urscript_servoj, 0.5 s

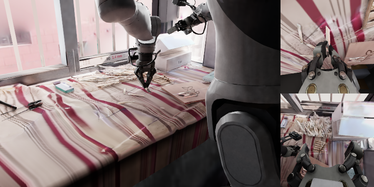R joints -89 -80 94 -127 -76 -3 63, 459 -243 224, 82 13 -56, 14 -99 -3, 121. L joints 20 -86 3 -62 8 36 -65, 399 -4 29, 0 0 -100, -38 -93 0, 4. Camera -286 621 397, 69 -60 -40, -65 -76 1
servoj([-1.5547, -1.4012, 1.6346, -2.2159, -1.3270, -0.0493, 1.0952]) # right
rq_move(0) # right
servoj([0.3477, -1.5027, 0.0603, -1.0741, 0.1324, 0.6352, -1.1320]) # left
rq_move(247) # left

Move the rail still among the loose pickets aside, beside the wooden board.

servoj([0.3703, -1.5266, 0.0674, -1.0295, 0.1381, 0.6146, -1.1099]) # left
rq_move(255) # left
